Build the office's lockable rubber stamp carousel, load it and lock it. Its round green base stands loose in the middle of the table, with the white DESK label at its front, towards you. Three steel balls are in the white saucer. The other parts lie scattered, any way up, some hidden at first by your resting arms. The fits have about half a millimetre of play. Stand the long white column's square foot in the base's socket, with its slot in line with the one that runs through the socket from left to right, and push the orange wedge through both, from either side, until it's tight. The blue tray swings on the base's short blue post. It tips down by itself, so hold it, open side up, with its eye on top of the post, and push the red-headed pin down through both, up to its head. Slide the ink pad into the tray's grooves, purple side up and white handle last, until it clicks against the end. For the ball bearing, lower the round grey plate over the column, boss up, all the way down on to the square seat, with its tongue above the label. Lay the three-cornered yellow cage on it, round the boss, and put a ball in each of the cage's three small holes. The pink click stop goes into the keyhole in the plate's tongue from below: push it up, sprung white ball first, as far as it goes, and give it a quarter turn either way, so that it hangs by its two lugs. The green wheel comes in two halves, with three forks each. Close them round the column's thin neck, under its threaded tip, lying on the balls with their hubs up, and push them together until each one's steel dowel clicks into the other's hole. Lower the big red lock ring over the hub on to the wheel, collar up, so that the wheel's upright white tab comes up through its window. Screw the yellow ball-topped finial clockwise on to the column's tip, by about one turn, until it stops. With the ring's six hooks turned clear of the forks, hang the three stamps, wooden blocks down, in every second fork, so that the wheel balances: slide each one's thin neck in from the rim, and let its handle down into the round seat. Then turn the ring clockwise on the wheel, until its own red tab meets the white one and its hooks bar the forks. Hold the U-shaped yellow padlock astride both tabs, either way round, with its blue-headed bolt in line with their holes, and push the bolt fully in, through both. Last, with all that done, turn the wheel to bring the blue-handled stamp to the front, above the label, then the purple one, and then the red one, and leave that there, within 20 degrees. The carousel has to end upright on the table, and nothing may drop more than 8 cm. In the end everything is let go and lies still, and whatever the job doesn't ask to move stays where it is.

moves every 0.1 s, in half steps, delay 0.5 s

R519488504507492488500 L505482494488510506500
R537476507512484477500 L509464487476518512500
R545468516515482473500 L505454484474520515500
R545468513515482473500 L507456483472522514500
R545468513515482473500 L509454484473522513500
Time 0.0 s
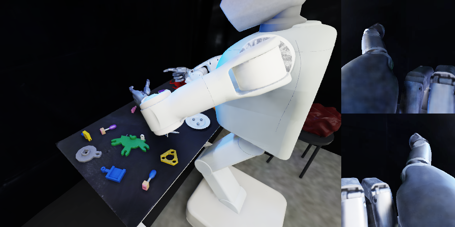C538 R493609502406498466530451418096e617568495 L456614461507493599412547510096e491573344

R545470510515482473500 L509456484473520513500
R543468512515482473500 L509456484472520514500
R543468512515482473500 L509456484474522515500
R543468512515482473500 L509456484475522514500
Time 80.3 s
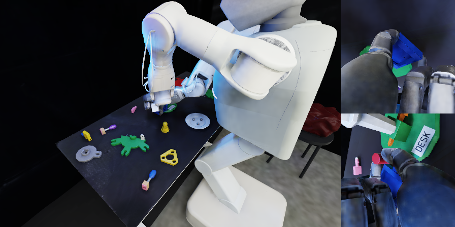C538 R493632454457548576589510544011e573549479 L476643435501600502423499564053e495523381

R500506500
R500508500
R500508500
R500508500
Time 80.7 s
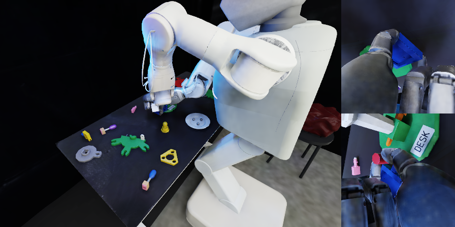C538 R493633454457548576589510544011e573550478 L476643435501600502423499564053e495523381

R501508498
R501504498
R500504500
R500508500
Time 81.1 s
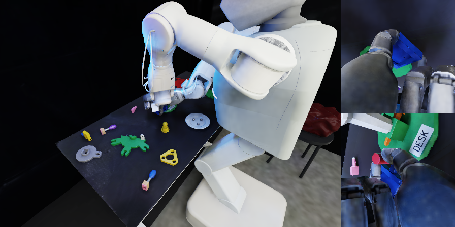C538 R493635454457548576589510544011e573551478 L476643435501600502423499564053e495523381

R501510498
R503508500
R502506501
R500506500
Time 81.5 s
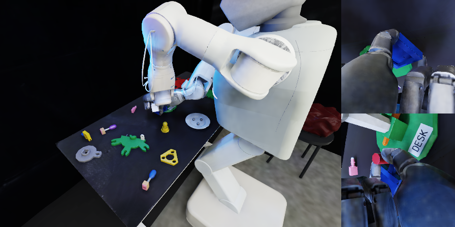C538 R493636454457548576589510544011e572552478 L476643435501600502423499564053e495523381

R500508500
R501506498
R501502498
hold
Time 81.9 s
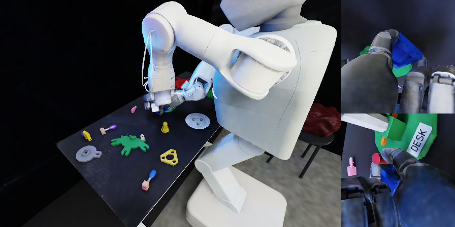C538 R493637454456548576589510545011e572553477 L476643435501600502423499564053e495523381

hold
R502500501500500500514
hold
hold
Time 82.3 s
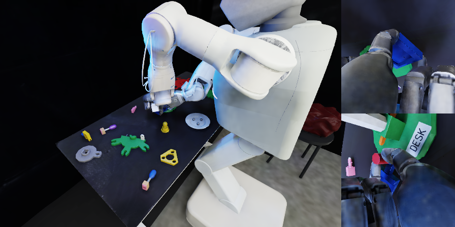C538 R493638454457548576589510544011e572553477 L476643435501600502423499564053e495523381

R500500500500500500491
R500500500500500500490
hold
hold
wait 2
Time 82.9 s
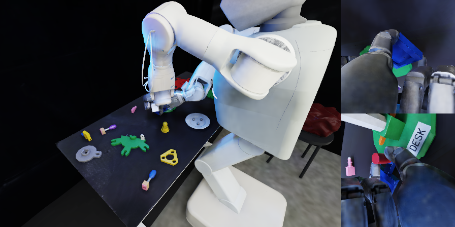C538 R493638454456548576589510545018e572553477 L476643435501600502423499564053e495523381

R500500500500500500511 L500500500501500498507
R500500500500500500511
R500500500500500500505
hold
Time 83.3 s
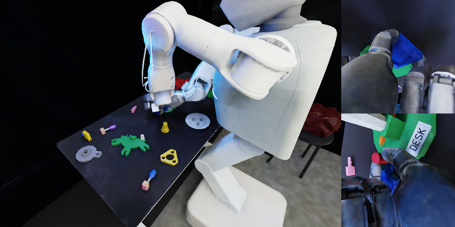C538 R493638454456548576589510545012e572553477 L477643435501600502424499564053e495523381

hold
hold
R502490494 L500498500500500500517
R507482488 L500496500500500500517
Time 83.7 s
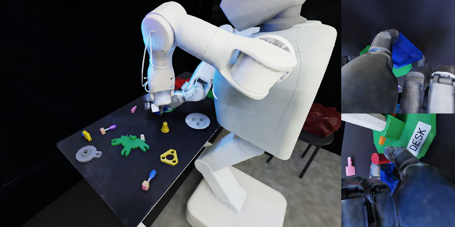C538 R493638454456548576589510545019e572553477 L476643435502600503423499564053e494523380

R505482489 L500496500500500500508
R507474488497500500500 L499476494
R511462485 L499454492
R508464499496502502500 L498466496500504503500
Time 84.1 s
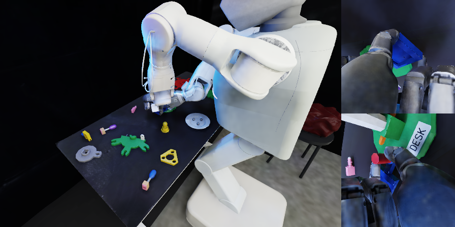C538 R493638453456548576589510545019e572553477 L476643435502600503423499564054e494522380

R505472511492504504500e525496523 L501488498500506503500
R507476515490504503500e527498525 L504496498500506500500
R508478516492504501500 L504494498500506500500
R505476514493502502500 L504494498499506502500
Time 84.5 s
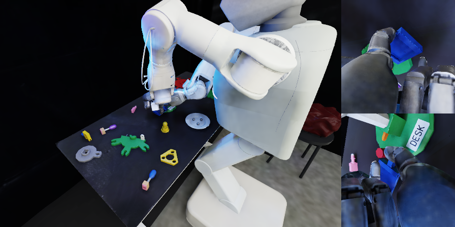C538 R495633451456549576589510545019e573551479 L476639434502600503424499564063e495520379

R505476514493502502500 L503494500499506502500
R506480512492502501500 L503494500500506500500
R506480512492504501500 L504498498502508501500
R507478515493504502500 L506500499500510503500
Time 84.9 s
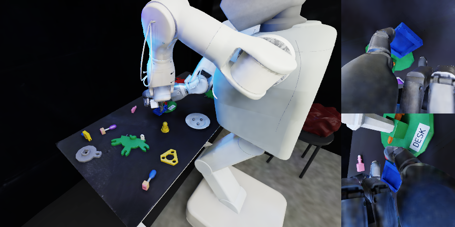C538 R496627452457552574590514542019e577548483 L477636434501600503426498567063e495516378

R507476515493502502500 L506502499499510502500
R507476515492502501500 L504502501499510502500
R505476516492504501500 L504500501500510503500
R505478516492504501500 L507500500500512503500
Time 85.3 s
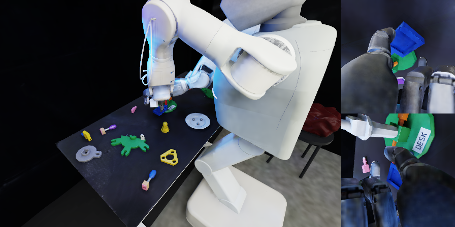C538 R498622455458555572590518539019e581545486 L477635433500600503429498571063e496515378

R505478514490502503500e528498516 L506502499499512502500
R502486507e519504511
R504488508496502502500 L503500500500506503500
R506480512494502501500 L506500499500508503500
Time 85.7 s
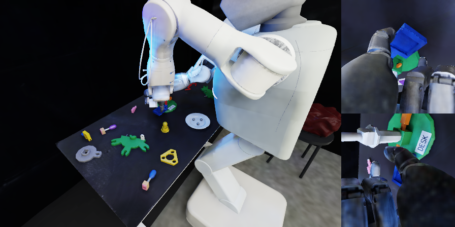C538 R499617458459558570591521536019e586542490 L478635433499600503434497575063e496515379

R507476515492504501500 L506500499499510502500e496502495
R507476515490504503500 L506500499499510502500e495502494
R507478515492502501500 L506502499502510501500
R505478516492502501500 L506502499502510501500
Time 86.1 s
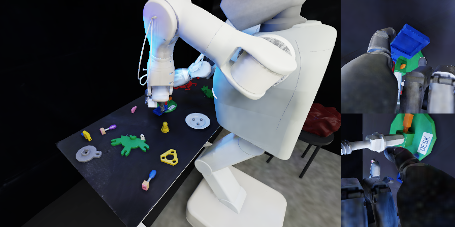C538 R500613461459561568591524534019e591541492 L479635433498600503440496580063e497515379

R505476514493504502500 L506502499499510502500
R504486508 L503500500499506502500
R503486510494502501500 L503498500500506503500
R505480514492502501500 L504498498500510503500
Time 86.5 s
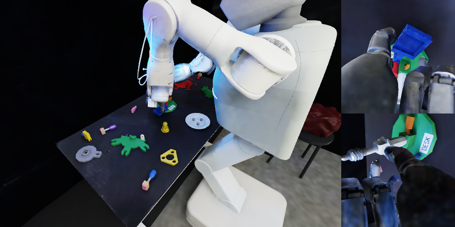C538 R502608463460564565592527530019e595539495 L480635433496600503446495584063e496515379

R507476515492502504500e530502510 L506500499499510502500
R507478515492504504500e528504508 L506500499499510502500
R507478515492504501500 L506500499500510503500e495502494
R505476514492502501500 L504500498500510503500e494502491
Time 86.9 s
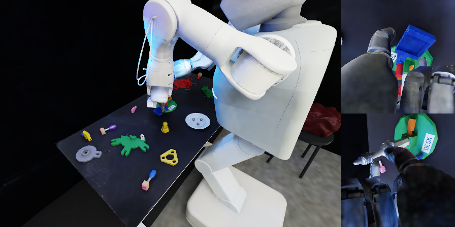C538 R502605466460567563592529527019e600538496 L481636433495600504451494587063e497515379

R505476514493502502500 L504500498499510502500
R504488508 L503500500500506500500
L507498498500518503507
L512496494501532506507
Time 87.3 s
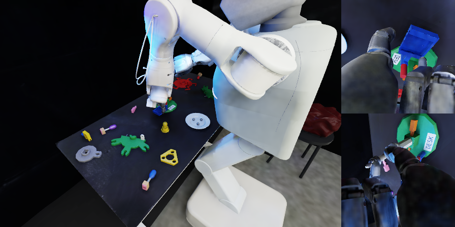C538 R504600469461570560592532523019e605537498 L482635433494600504457494590063e497515380

L512492494501536508507
L510490493501534508500
L509488492500534507506e493492482
L506486492500536507505e487492473
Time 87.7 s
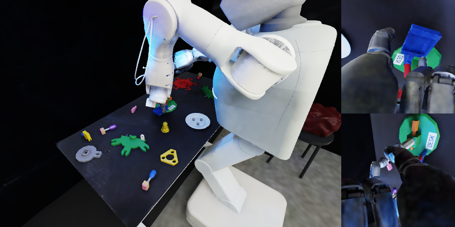C538 R505596471461571558592534521019e609536499 L483635433493600505465493593064e497515379

L499482492501534508507
L499480492501534508506
L496484495501536508509e493494480
L493486500501536508506e486502472
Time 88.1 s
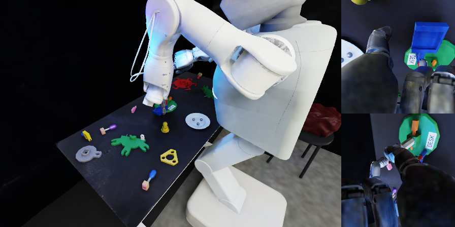C538 R505596471460571558592534521019e609536499 L485634431489599508490491599073e498513380

L488496506502534507500
L489506515502534507500
L497512515501526506500
L499514514499518504500e482526484
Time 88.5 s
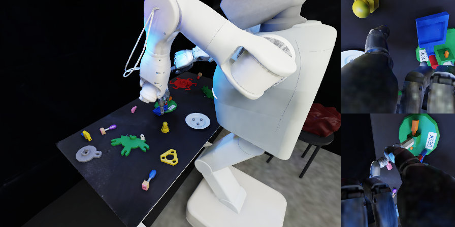C538 R505596471460571558592534521019e609536499 L486630430486598512518491598081e497511377

L499514512499514502500e476528475
L495512506499512502500
L498510509500512503500
L501506508500508503500e489516487
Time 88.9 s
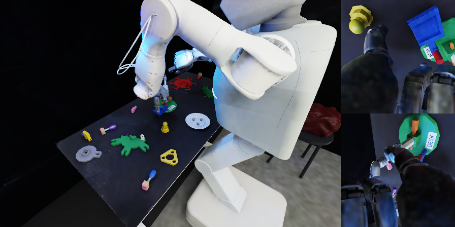C538 R505596471460571558592534521019e609536499 L484630432484597517542491590085e495514376

Re504510501 L501506506499506502500e485518479
Re504510501 L498508503500506500500
L501508506500506500500
L501508506500506500500
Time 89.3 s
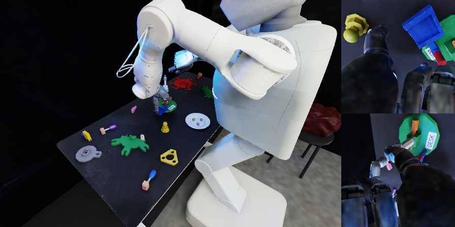C538 R505596471460571558592534521019e609536499 L483632434484597518552492585085e492519374

L501506506500506503500e491516488
L501506506e489516485
L499506504500504500500
L499506504
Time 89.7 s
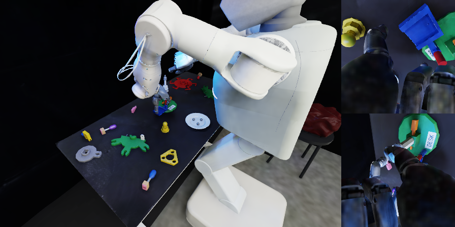C538 R505596471460572558592534521019e609537499 L483634436484597519556493582085e491522372

L502506504500504500500
L502506504499506502500e493514490
L501506506499506502500e492518487
L498506503
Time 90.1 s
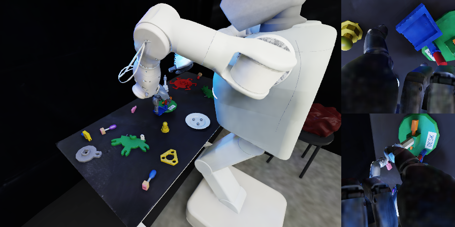C538 R505596471460572558592534521019e609537499 L483635437484597520559493580085e489525371

L500506503500504500500
L500506503502506501500
L500504503
hold
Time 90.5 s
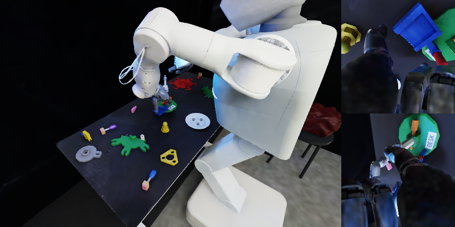C538 R505596471460572558592534521019e609537499 L484636438484597521562494578085e489527371

Le496506492
Le496506492
hold
hold
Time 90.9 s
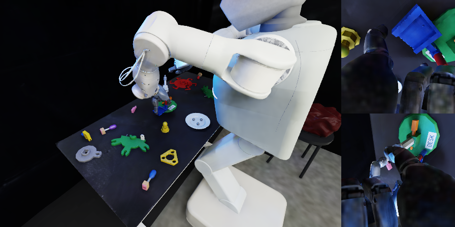C538 R505596471460572558592534521019e609537499 L483637438484596522565494576085e488529371

hold
hold
hold
hold
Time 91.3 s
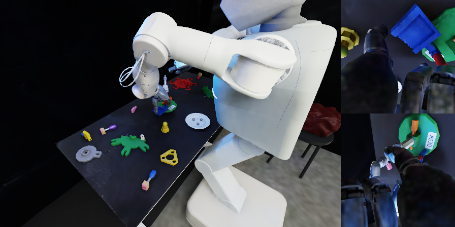C538 R505596471460572558592534521019e609537499 L483638439484596522565493576085e488530370

hold
R502506504494502498500e504502501
R508524513483506493500e512508504
R515546523467510488500e524516505
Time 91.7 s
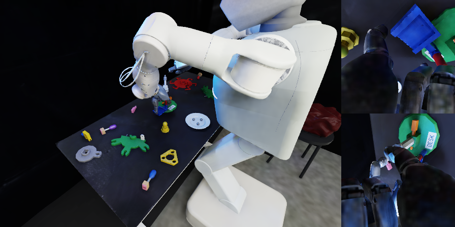C538 R505596471460572558592534521019e609537499 L483637439484596522565493576085e488530370

R524560532452516485500e535522506
R530562537441520486500e542526506
R531558542432524492500e551530505
R531546552428528500500e556530501
R529530566430532508500e560528499
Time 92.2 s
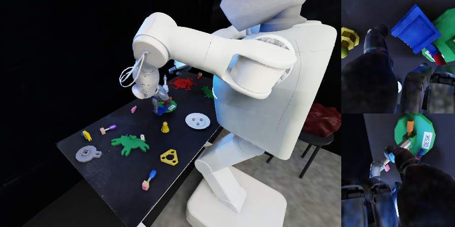C538 R506600473465578552594532515019e611539499 L483637439484596522565493576085e488530370

R527512582434536516500e560524497
R528498597442538525500e559520494
R534490609453540527500e556516491
R537486612464538528500e549510491
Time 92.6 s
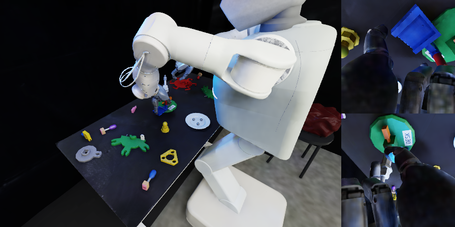C538 R512612481477596514596525486019e620544500 L483637439484596522565493576085e488530370

R539484603475532527500e540506492
R534484582486524519500e530504492
R521490550492516511500e518502496
R509496519496506505500e506502499
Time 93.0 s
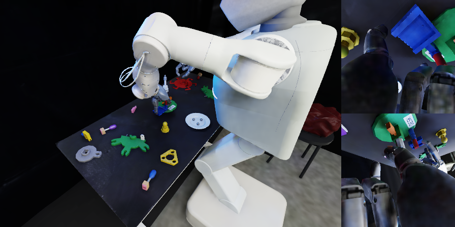C538 R518614499462590477584523451019e632549500 L483637439484596522565493576085e488530370

hold
hold
hold
hold
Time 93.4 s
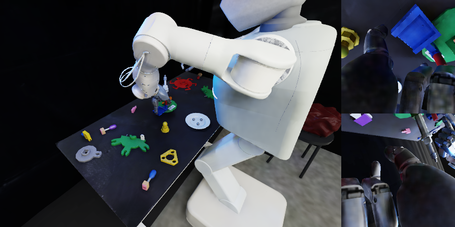C538 R525610518443578473567526431019e640550498 L483637439484596522565493576085e488530370

L499504502
L499506502
L500506503
L500506503498500499500
L500506503
L500506503
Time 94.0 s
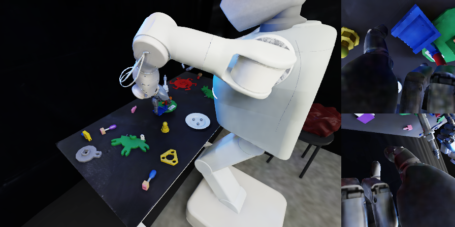C538 R525610519442577473566526430019e641550498 L483638439484596522565493576085e488530370

L500508503e496512492
L500508503e496514492
L498508499
L499506502
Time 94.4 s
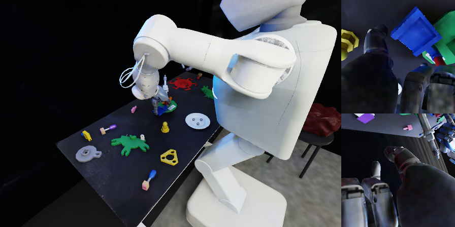C538 R525610519442577473566526430019e641550498 L483639439484597521565494576085e488531371

L499506502497500500500
hold
L500504503
L500506503
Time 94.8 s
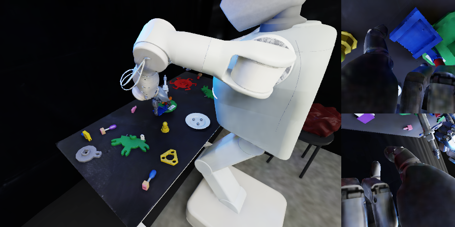C538 R525610519442577473566526430019e641550498 L483641439485597521565494576085e487533370

L500506503
L498506503
L500506503
L500506503
